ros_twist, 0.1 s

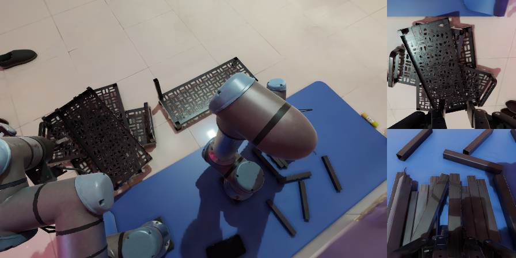R 91 -529 56, -50 -2 -87, -3 100 0, 22. L 377 290 421, 45 2 -89, 1 100 3, 36. Camera -2 24 1003, 34 -20 -92, -51 -86 0

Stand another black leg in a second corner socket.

right_twist: {linear: {x: 0.000, y: -0.001, z: 0.061}, angular: {x: 0.00, y: 0.00, z: 0.00}}
right_gripper: {position: 0.000}
left_twist: {linear: {x: 0.000, y: 0.000, z: 0.000}, angular: {x: 0.00, y: 0.00, z: 0.00}}
left_gripper: {position: 0.036}
